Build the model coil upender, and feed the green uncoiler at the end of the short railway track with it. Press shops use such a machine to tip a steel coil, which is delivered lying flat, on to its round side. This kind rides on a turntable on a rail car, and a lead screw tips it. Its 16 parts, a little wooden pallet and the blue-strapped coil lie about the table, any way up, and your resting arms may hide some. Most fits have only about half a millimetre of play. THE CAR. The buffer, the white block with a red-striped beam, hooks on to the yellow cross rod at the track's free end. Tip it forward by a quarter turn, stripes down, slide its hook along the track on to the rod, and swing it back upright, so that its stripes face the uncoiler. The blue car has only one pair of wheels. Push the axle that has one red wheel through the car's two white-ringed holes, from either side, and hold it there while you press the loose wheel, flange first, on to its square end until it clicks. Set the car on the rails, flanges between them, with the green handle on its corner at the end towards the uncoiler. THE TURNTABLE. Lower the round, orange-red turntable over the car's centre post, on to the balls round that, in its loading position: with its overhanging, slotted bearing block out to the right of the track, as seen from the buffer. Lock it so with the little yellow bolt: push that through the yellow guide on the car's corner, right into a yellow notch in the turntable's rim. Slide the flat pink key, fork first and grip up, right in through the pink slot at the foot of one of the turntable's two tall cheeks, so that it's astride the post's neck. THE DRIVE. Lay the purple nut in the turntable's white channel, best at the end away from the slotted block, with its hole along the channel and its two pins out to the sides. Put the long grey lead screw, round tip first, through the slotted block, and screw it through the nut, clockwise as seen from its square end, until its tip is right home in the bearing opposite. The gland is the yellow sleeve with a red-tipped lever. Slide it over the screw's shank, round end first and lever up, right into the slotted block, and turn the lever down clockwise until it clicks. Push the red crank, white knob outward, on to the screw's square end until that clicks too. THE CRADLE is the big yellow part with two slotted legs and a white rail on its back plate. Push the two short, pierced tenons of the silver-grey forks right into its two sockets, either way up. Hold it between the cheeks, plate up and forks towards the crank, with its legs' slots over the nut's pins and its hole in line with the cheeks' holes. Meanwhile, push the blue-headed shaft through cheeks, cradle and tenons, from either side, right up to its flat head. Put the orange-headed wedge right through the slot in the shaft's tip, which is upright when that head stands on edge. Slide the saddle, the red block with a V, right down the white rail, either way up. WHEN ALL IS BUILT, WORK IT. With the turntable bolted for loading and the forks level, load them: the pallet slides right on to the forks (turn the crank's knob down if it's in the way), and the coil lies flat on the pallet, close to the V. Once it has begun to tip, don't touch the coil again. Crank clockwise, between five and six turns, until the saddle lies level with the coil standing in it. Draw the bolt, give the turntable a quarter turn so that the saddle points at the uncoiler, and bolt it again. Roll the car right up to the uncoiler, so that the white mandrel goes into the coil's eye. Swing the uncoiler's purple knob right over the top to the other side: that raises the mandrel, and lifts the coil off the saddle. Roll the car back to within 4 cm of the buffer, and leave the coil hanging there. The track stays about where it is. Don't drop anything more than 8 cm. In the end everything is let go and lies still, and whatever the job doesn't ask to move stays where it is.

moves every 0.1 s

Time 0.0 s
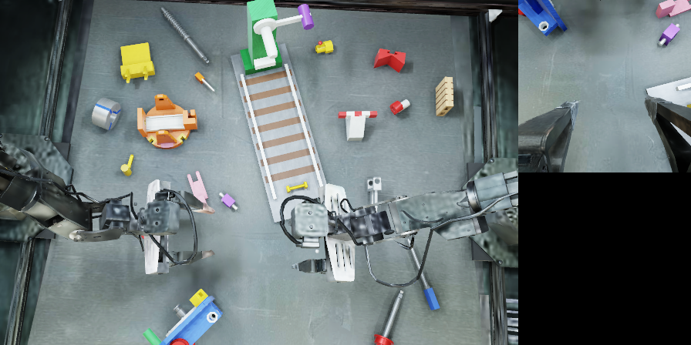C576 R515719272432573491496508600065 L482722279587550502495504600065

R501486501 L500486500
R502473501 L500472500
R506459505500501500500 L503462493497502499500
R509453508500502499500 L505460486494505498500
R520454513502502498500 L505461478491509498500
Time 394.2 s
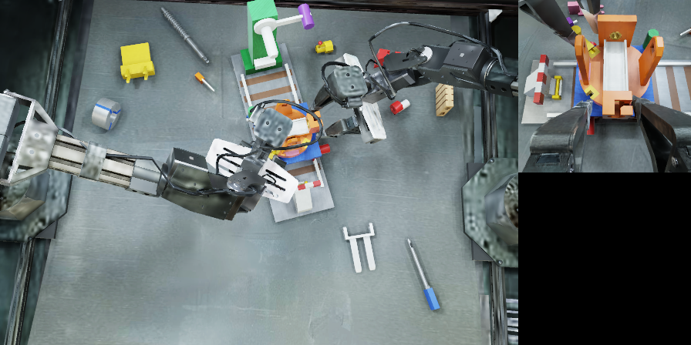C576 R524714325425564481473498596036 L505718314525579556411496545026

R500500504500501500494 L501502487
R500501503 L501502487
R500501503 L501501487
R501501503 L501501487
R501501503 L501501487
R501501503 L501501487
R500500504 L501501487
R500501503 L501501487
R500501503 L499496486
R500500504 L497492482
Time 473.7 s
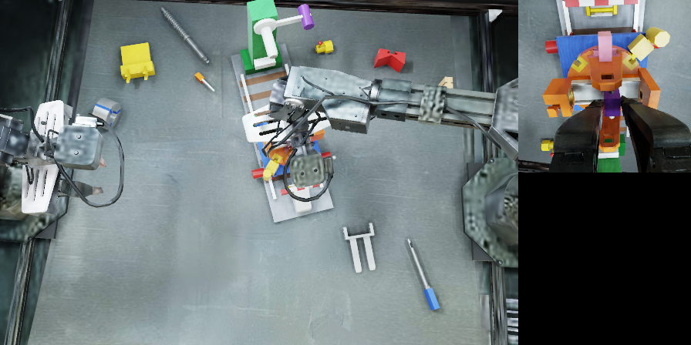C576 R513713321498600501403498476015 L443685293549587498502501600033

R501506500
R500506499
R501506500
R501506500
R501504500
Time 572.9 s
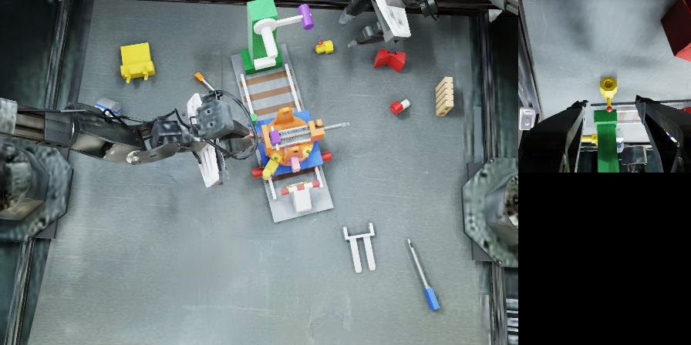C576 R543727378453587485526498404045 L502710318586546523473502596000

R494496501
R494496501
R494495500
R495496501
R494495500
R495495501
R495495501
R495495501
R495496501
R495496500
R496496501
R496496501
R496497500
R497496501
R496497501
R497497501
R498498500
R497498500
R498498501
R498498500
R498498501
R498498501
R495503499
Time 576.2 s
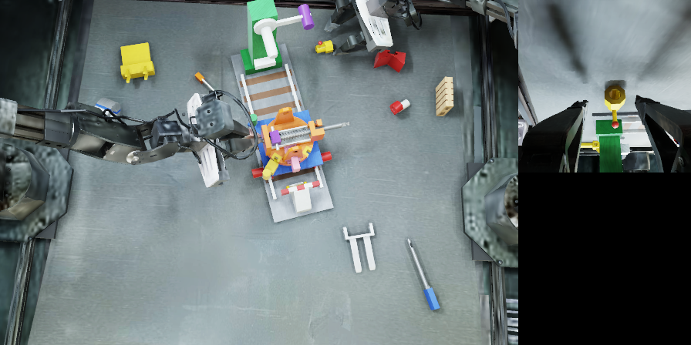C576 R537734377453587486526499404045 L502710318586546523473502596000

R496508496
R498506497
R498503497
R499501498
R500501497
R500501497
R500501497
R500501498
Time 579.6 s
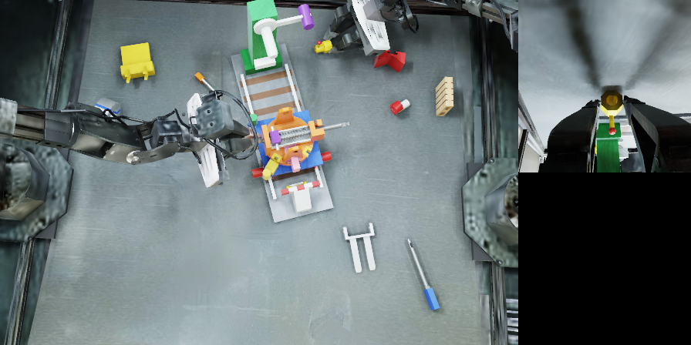C576 R536735376452587485527498404021 L502710318586546523473502596000

R502464488
R503460482
R504465472
R506470466501501500490
R506478471
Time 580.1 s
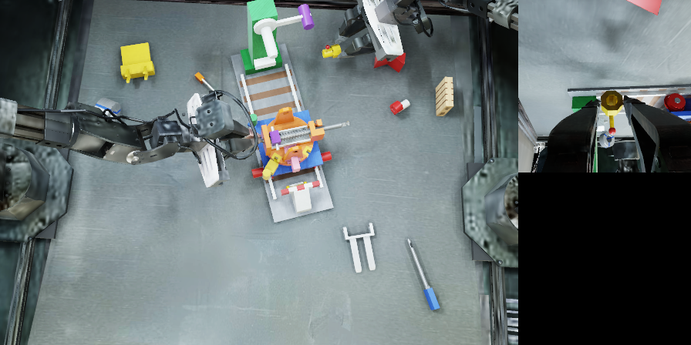C576 R538722366453587485527498404021 L502710318586546523473502596000

R508482470
R510485468
R510486468501501501490
R511489467
R513490465500502501490
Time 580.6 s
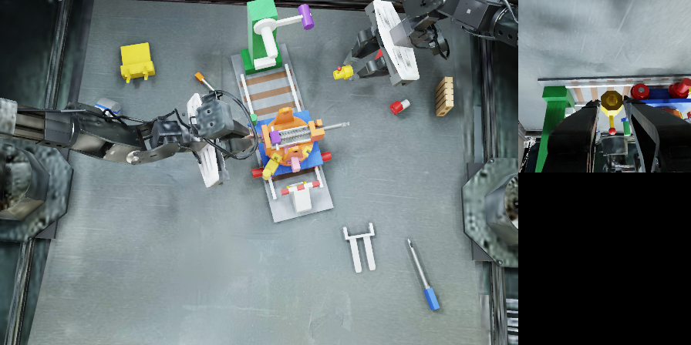C576 R542716351452587486526499403021 L502710318586546523473502596000

R512492469
R513494469
R513497470
R512497473500502500490
R508500482
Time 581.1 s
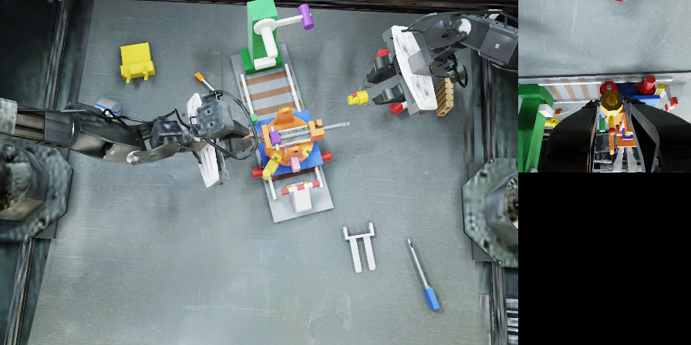C576 R548714338452587487524500403021 L502710318586546523473502596000

R506501486
R505501487
R505502486
R504502488
R504502491
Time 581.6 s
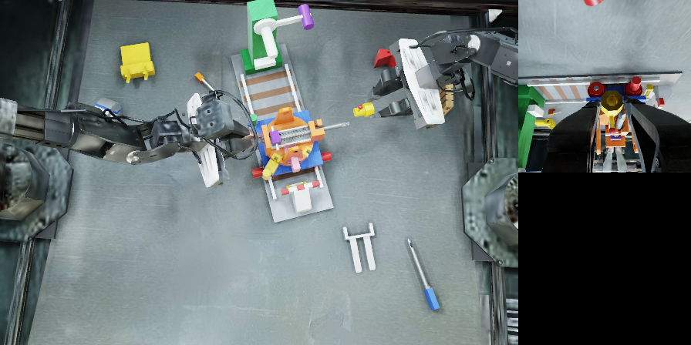C576 R550714333452587488524500403021 L502710318586546523473502596000

R502502492
R500502492
R499502491
R499503491
R500502494
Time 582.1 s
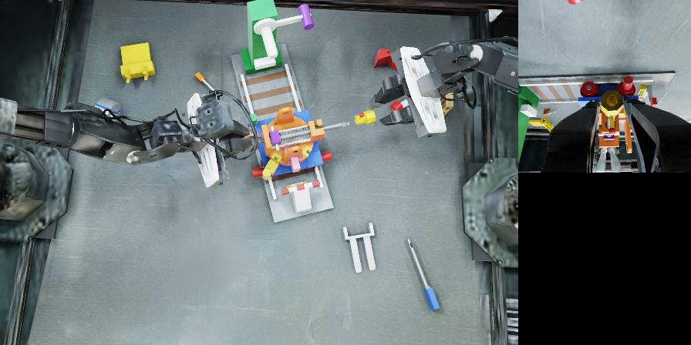C576 R550714330451587488524500403021 L502710318586546523473502596000

R500503497
R500502499
R500502500
hold
R500502500
hold
R500502500
hold
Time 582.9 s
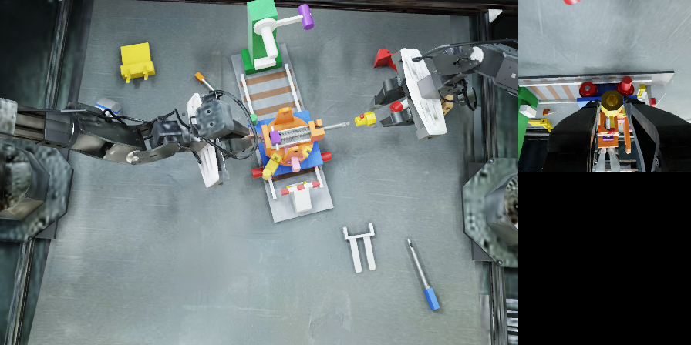C576 R550714329451587488524500403021 L502710318586546523473502596000

hold
hold
hold
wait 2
R497500499
R494501498500501501490
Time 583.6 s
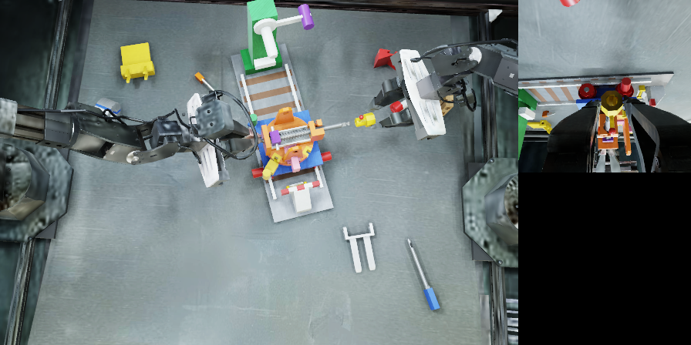C576 R550715329452587487523499403021 L502710318586546523473502596000

R492500498
R491500500
R494500500
R497499501
R498497502
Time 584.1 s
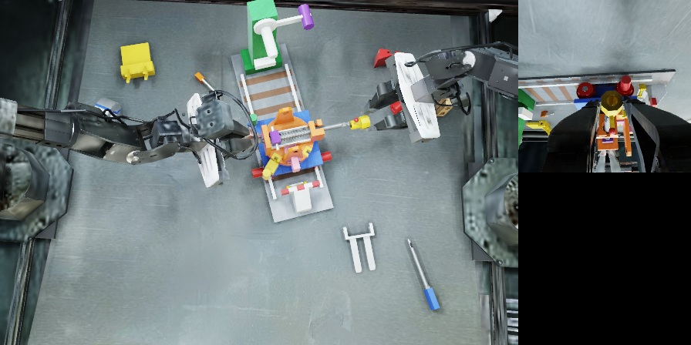C576 R548715328452587487523498403021 L502710318586546523473502596000

R498498502
R498498502
R498498502
R498497502
R498497502
R498498502
R498498502
R498498502
R498498502
R498497502
R498498502
R498497502
R498498502
R498498502
R498497502
R498497502
R498497503
R499498502
R498498502
R498498502
R498497502
R498498502
R499496503
R499495504
R499495504
R498496503
R499497503
R499498502
R499498503
R499498502
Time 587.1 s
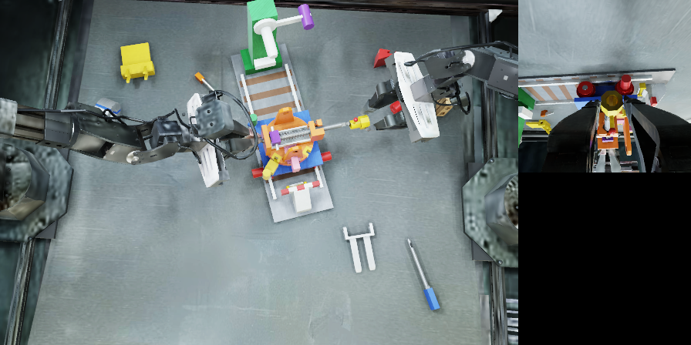C576 R548715328452587487523498403021 L502710318586546523473502596000

R499498502
R499498502
R500498502
R500498502
R500498502
R499499502
R500498502
R500499502
R500498502
R500498502
R500498502
R499498501
R499498501
R500498502
R500498502
R500498502
R500498501
R500498502
hold
R499498501
R499498501
R500498502
R500498502
R499496502
R499495502
R498494502
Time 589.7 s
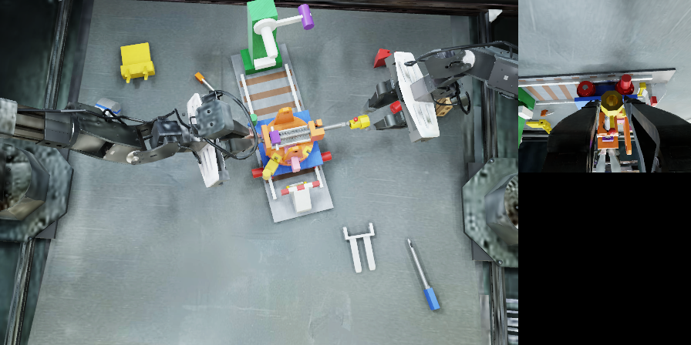C576 R548715328452587487523498403021 L502710318586546523473502596000

R498495502
R497497502
R496498501
R494499500
R493499500
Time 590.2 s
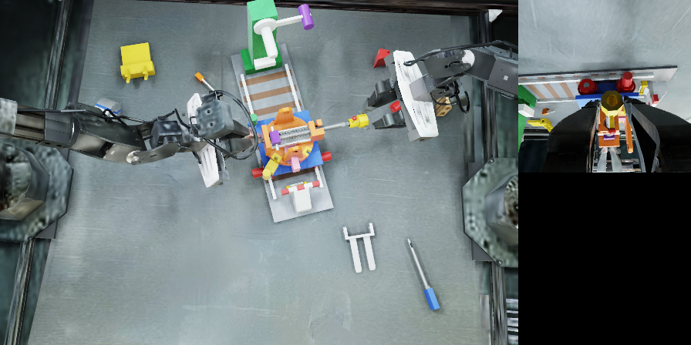C576 R547714328451586488522499403021 L502710318586546523473502596000

R492500499
R492501499
R491500499
R490499499
R493500499
